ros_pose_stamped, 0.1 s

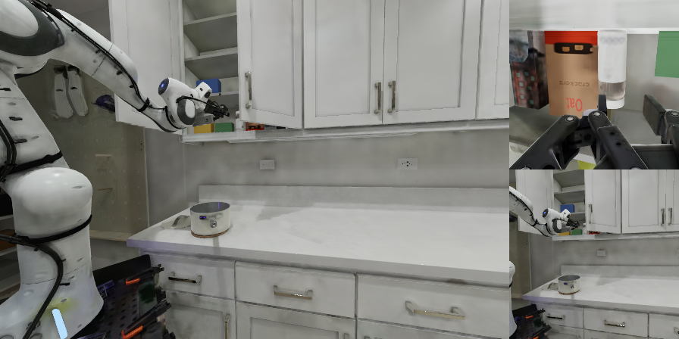R 579 218 610, 93 37 -9, -37 93 -1, 37. Camera 153 -599 350, 61 79 -5, 79 -61 -2
pose: {position: {x: 0.5786, y: 0.2183, z: 0.6098}, orientation: {x: -0.141, y: 0.723, z: 0.124, w: 0.664}}
gripper: {position: 0.0371}

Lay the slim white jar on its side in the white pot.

pose: {position: {x: 0.5800, y: 0.2205, z: 0.6093}, orientation: {x: -0.140, y: 0.724, z: 0.126, w: 0.663}}
gripper: {position: 0.0401}
